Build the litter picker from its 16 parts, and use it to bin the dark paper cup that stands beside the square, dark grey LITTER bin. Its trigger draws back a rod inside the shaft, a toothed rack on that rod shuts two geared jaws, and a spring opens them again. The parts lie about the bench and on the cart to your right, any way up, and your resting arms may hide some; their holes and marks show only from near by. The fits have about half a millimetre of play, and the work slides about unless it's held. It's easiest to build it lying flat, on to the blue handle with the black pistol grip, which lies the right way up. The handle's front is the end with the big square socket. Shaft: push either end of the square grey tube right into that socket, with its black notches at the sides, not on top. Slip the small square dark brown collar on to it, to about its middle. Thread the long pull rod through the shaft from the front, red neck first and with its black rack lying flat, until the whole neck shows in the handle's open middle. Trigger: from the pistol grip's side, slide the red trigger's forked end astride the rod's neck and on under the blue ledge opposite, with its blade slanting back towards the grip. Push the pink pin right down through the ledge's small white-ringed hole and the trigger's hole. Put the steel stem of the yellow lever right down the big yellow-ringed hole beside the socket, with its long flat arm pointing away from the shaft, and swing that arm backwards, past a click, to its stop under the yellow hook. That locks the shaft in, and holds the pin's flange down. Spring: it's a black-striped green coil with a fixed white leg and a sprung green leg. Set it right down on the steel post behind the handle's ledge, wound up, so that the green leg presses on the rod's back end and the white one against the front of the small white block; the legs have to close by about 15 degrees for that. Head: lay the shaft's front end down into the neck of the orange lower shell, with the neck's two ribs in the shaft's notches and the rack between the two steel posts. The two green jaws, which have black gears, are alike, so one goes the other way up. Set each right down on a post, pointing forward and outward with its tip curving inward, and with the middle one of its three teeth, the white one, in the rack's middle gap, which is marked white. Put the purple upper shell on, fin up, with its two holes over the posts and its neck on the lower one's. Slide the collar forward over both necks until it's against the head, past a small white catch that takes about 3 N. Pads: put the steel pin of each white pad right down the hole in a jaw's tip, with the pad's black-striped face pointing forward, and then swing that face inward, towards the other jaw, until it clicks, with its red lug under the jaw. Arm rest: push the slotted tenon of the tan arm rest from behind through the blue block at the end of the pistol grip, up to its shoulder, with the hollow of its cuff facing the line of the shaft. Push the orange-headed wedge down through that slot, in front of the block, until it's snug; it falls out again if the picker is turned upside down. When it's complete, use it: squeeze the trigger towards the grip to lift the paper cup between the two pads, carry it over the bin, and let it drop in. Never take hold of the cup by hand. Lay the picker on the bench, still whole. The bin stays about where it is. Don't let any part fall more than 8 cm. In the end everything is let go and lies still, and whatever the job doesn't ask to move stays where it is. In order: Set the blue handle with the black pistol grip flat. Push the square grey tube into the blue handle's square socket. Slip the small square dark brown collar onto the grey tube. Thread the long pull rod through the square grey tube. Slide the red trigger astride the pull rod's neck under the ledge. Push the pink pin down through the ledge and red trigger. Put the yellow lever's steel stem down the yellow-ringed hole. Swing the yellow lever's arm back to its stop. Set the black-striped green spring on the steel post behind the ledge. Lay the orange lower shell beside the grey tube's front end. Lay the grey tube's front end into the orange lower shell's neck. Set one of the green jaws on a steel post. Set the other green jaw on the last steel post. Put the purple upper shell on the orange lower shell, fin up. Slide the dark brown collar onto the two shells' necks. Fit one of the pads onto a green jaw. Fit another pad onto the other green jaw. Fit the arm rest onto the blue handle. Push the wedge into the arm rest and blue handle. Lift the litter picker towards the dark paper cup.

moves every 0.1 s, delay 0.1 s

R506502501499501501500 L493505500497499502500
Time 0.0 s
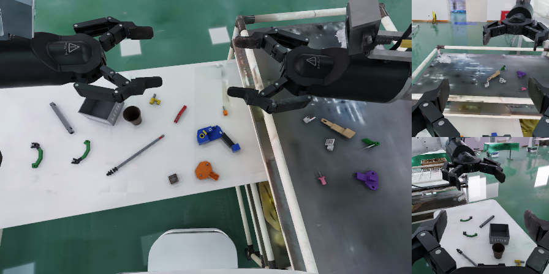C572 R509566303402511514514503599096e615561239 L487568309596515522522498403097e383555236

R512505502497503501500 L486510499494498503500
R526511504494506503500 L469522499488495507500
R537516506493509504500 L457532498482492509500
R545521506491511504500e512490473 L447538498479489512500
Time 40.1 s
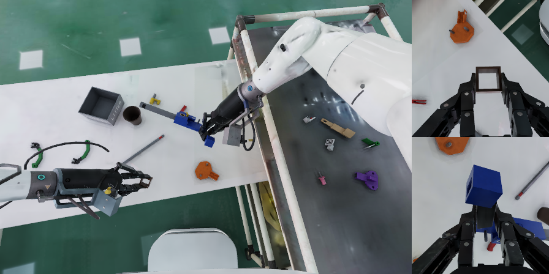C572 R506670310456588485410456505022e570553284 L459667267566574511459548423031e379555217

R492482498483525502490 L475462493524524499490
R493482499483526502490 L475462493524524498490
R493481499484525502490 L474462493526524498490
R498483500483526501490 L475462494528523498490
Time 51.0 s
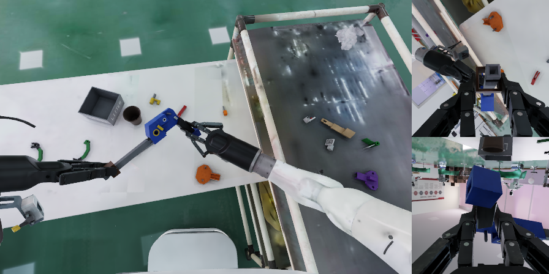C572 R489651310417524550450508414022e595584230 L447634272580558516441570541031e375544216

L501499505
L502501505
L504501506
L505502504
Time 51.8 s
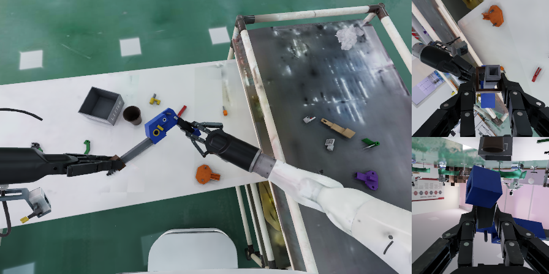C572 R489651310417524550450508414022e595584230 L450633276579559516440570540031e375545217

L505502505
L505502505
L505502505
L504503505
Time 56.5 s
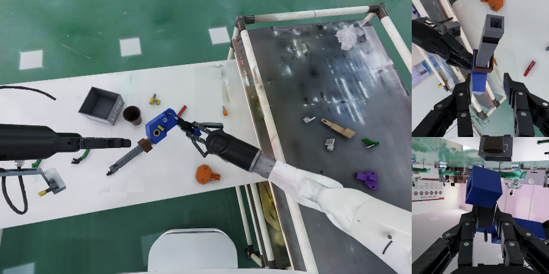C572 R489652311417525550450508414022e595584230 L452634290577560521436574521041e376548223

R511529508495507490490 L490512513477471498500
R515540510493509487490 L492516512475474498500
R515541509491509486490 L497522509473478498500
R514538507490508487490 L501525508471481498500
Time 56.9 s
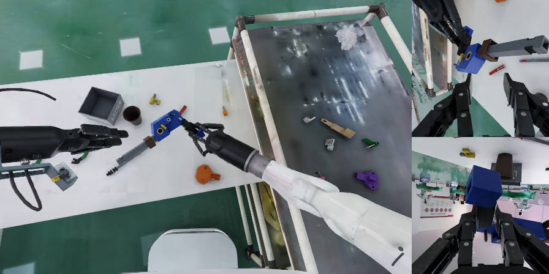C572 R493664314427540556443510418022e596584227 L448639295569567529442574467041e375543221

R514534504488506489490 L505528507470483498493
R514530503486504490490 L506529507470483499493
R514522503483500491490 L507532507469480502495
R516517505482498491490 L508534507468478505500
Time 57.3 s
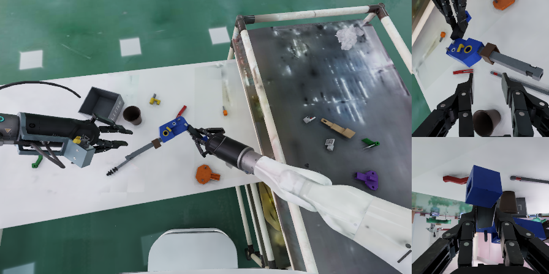C572 R496678313438561549439502421022e596581234 L449651299564575516461550423036e380549235

R520508511484498489490 L508535507470477508500
R517501513484498488490 L507536508472475511500
R510497509485499487490 L507537508477474514500
R507494512487500486490 L507537509481473515500
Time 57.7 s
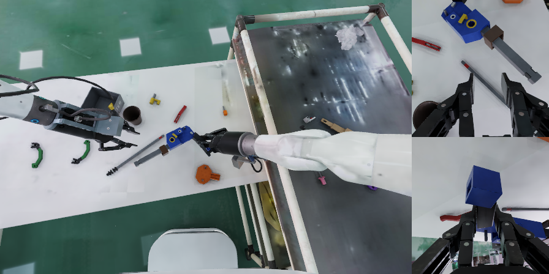C572 R504685310449581528440490420022e594564264 L450665302550586503494507400035e389552253

R503495505488500486490 L507537509487471516500
R503496500489500486490 L507537510491470517500
R500495501493499490490 L506538510496469517500
R499497499495499493490 L508540511500469516500e528521511
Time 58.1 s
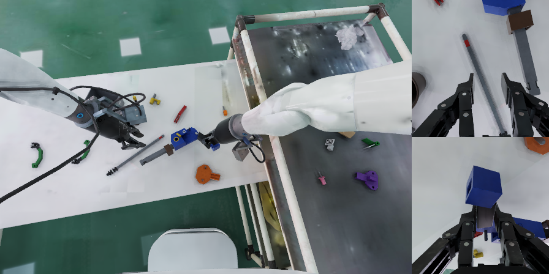C572 R507684309466593513438488423022e579548283 L451679305530595502536491407035e398555261

R502500500497500496490 L508533509503476512500e525522506
Re501505498 L508527506504483509500e522521502
R502500502e505506496 L507514503503494504500
R504501501 L503504501
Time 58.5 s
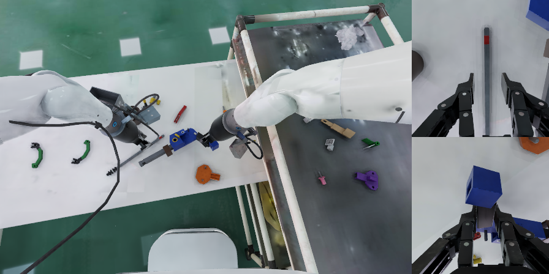C572 R506684309470595509438488423022e574547285 L453690308514598510563499422035e405561264

R505502500
R503501502
R502500502
hold
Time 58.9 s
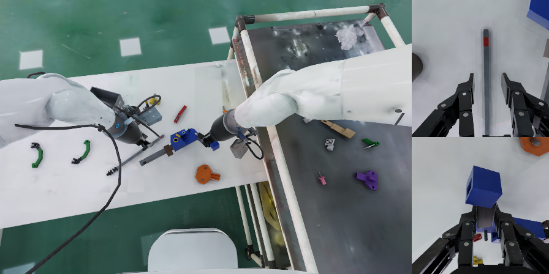C572 R507684309470595509437488423022e575547285 L453690308514598511563500422035e406561264

hold
hold
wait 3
L501506500499499500484
L501512500499499500484
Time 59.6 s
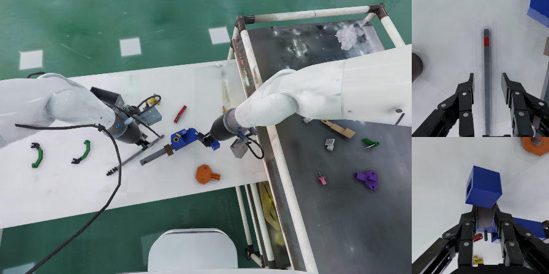C572 R507684309470595509437488423022e575547285 L453691308514598511563500422033e406562264

L502514499500499500489
L502512499
L501510500
L501509500
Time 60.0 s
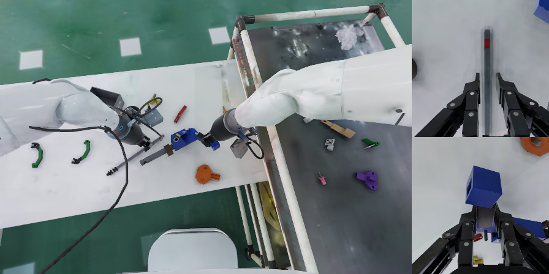C572 R507684309470595509437488423022e575547285 L454696308514598511564500423021e409564264

L501507499
L501506499
L500507499
L501508499
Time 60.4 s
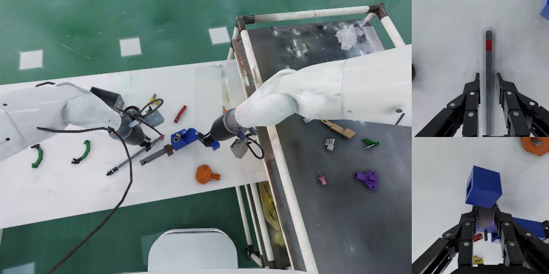C572 R507684309470595509437488423022e575547285 L454698309513598511563500423021e410565264

L501506498
L501503498499500500479
L501501498499500500479
L500500499500500500488
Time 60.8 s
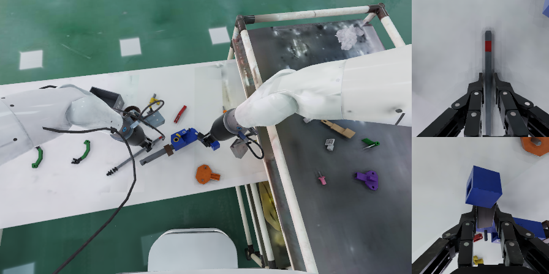C572 R507684309470595509437488423022e575547285 L454700309514599511563500423010e412566264

L499500499500500500493
L498500499500500500493
L498500499500500500493
hold
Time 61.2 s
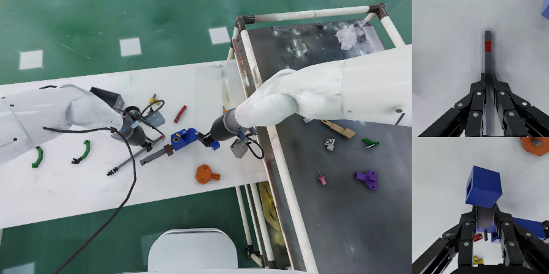C572 R507684309470595509437488423022e575547285 L454700309514598511563500423008e412566264

hold
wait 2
L497495496499500500493
R500500501 L494490492498501500493
L487481486496502501493
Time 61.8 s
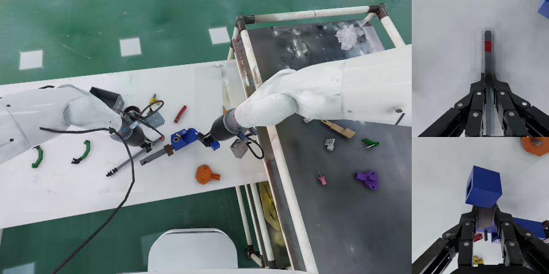C572 R507684309470595509437488423022e575547285 L454699307514599510563499422008e410565263

R501500501 L483476481495502501493
Re505505497 L484478483496502500493
Re505506496 L484478482496502500493
R502501500 L484476481495502499493
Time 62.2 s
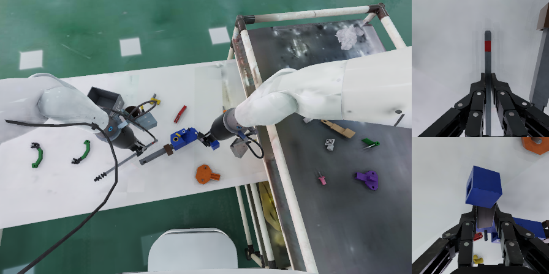C572 R507684310470595510437488423022e575548284 L449690300514599503561494421008e403560263

R502501500 L484475482495502499493
L481477480495501499493
L482477478495502498493
L481479477495502497493
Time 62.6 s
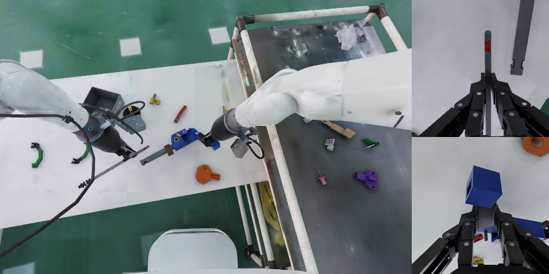C572 R507684310470595509437488423022e576549284 L443681291516599496558487419008e396554260

L480485476496502496493
Re504505496 L478491474496502496493
Re504506496 L479495474496502497493
L485504480497501497493
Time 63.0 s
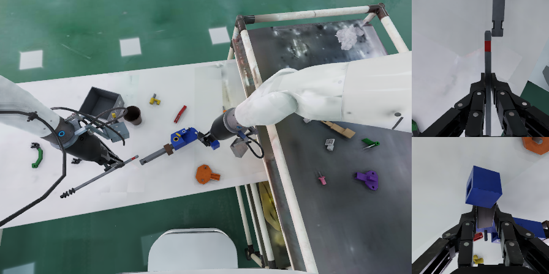C572 R507684310470595510437488423022e576550283 L435676281521597489553479418008e389549254

L490510485498501497493
L492511489498500497493
L495507494
L502505500
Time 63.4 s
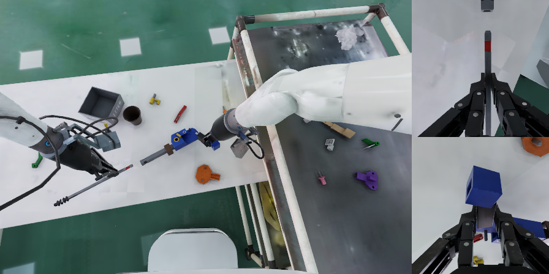C572 R507684310470595509437488423022e577550283 L431679275524596485550475417008e387550251

L507504503
L508504505500501499493
Re504505496 L506504504
Re504505496 L507502503
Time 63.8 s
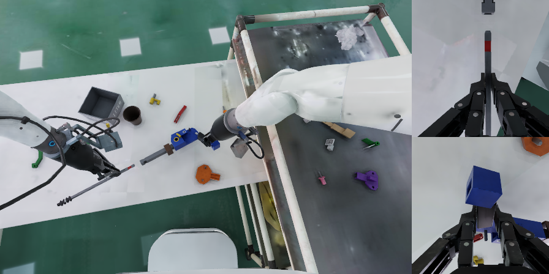C572 R507684310470595510437488423022e577551283 L432681275525596485550474418008e388551251

L509501504
L506500504
L503500502
hold
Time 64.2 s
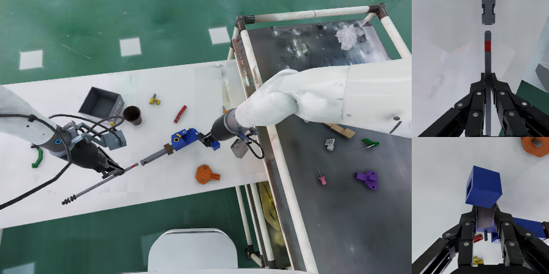C572 R508684309470595509437488423022e577552282 L435682276526596485550474418008e389552253

hold
hold
hold
hold
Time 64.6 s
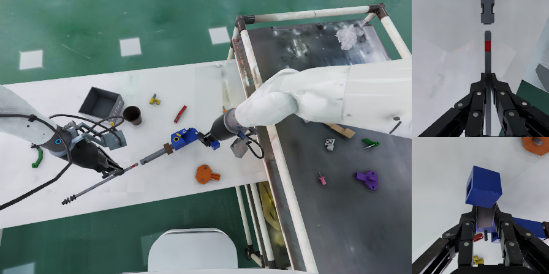C572 R507684310470595509437488423022e577552282 L435682276525596485550474418008e389552253

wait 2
L501502500
L502504501500500499493
L503505501
L505504502500499498493
L507502503
L505500503
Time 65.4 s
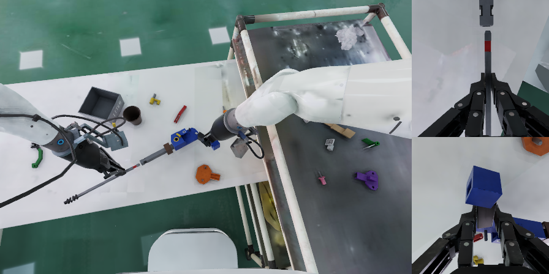C572 R507684310470595509437488423022e577552282 L436683276526595485549473417008e390554253

L504500504
L504500504
L505500505
L507499505
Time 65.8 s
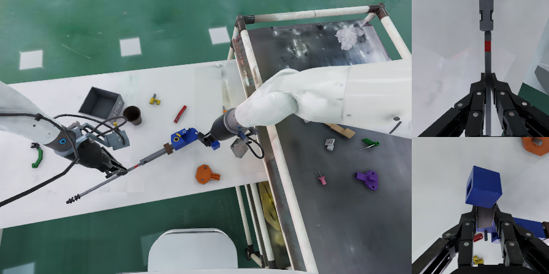C572 R507684310470595509437488423022e577552282 L437683277527595485549473417008e391554254

L505499504
L505500504
L505500504
L505500504
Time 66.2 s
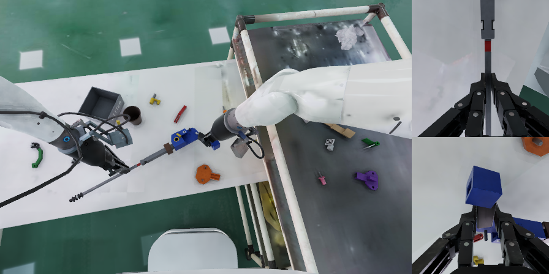C572 R508684310470595509437488423022e577552282 L440683279527595485550473418008e392554255

L504501503
L505501503
L505500504
L505500504
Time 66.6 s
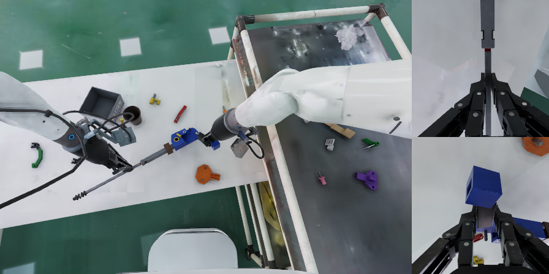C572 R508684310470595509437488423022e577552282 L442683280527595485550473418008e394555256

L505500504
L505501503
L505501504
L505500504
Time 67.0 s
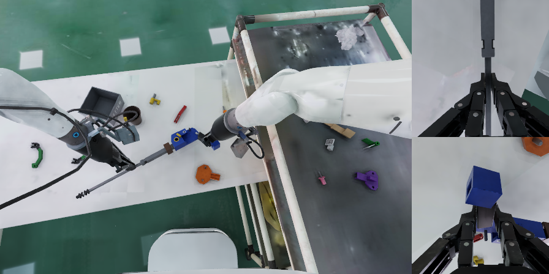C572 R508684310470595509437488423022e577552282 L444683281527595485550473417008e395555258

L504500504
L502500502
L502500502
hold
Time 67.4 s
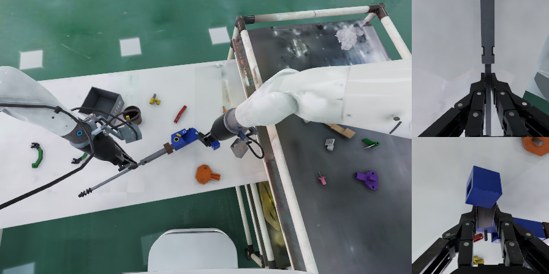C572 R507684310470595509437488423022e577552282 L446683282527595485550473418008e396556259

hold
hold
hold
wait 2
L500500500500500500533
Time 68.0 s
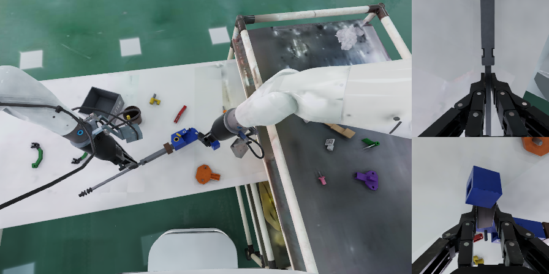C572 R507684310470595509437488423022e577552282 L446683283527595485550473418008e396556259

L500500500500500500533
L500500500500500500527
L500500500500500500510
hold
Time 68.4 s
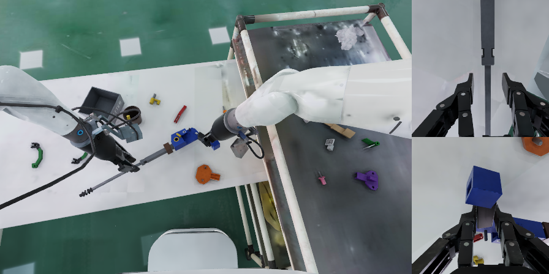C572 R507684310470595509437488423022e577552282 L446683283527595485550473418038e396556259

hold
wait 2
L490501494
L481501488
L471502483
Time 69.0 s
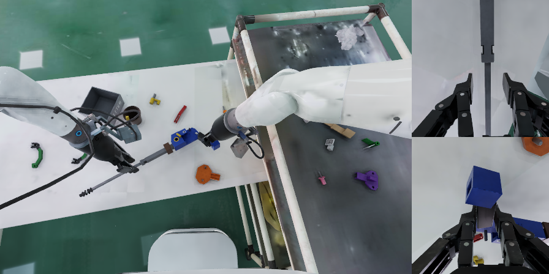C572 R507684310470595509437488423022e577552282 L444683281527595485549473417039e395555258

L469501482
L468501481
L468501481
L469501482
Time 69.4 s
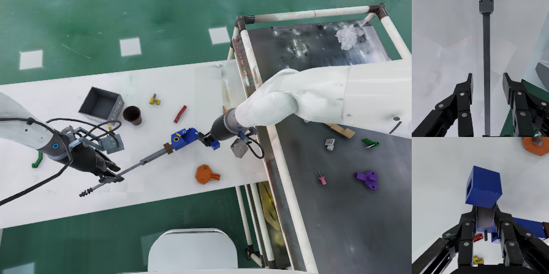C572 R507684310470595509437488423022e577552282 L432684273527595485549473417039e388553250

L468501482
L468501483
L472501485
L477501488
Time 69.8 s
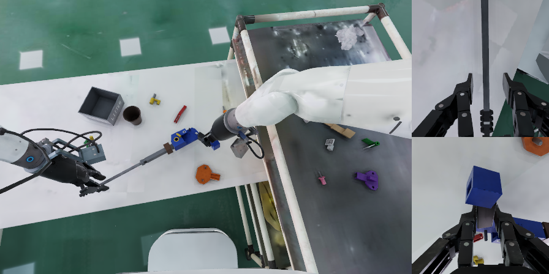C572 R507684310470595509437488423022e577552282 L420685266527595485549473417039e383551243

L482500491
L485500493
L488500495
L490500496
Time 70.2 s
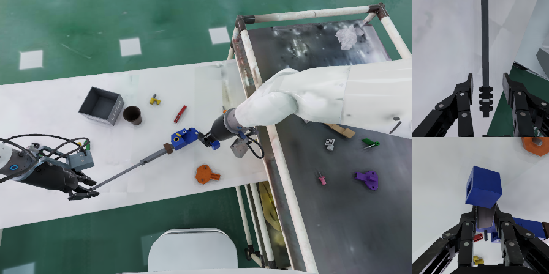C572 R507684310470595509437488423022e577552282 L413685261527595485549473417039e381550239

L492500497
L492500497
L492500498
L492500498
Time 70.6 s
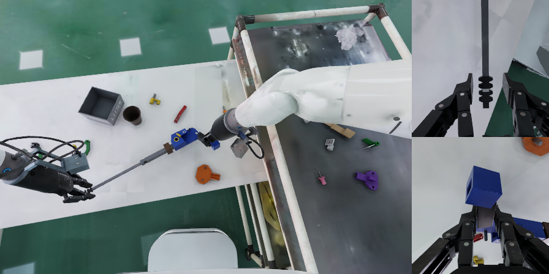C572 R507684310470595509437488423022e577552282 L410685260527595485549473417039e381549238

L493500497
L496500498
hold
hold
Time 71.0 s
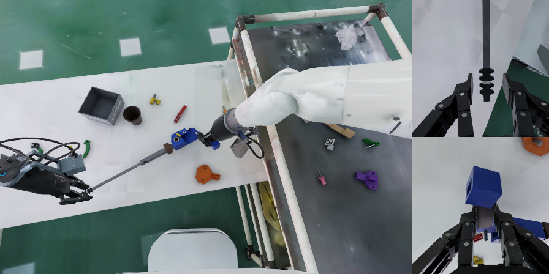C572 R507684310470595509437488423022e577552282 L408685259527595485549473417039e380549237

hold
L499499501500499500488
L499499501500499500488
L499500501500500500463
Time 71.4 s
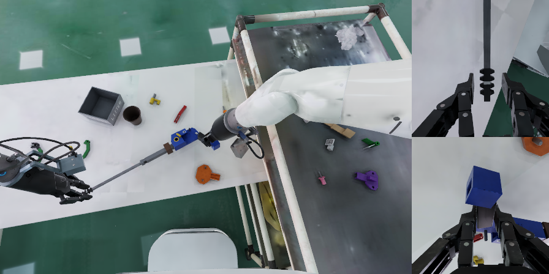C572 R507684310470595509437488423022e577552282 L408685259527595485550473418034e380549237

L500500501500500500469
L501500501500500500481
L501500501500500500482
L501500501500500500482
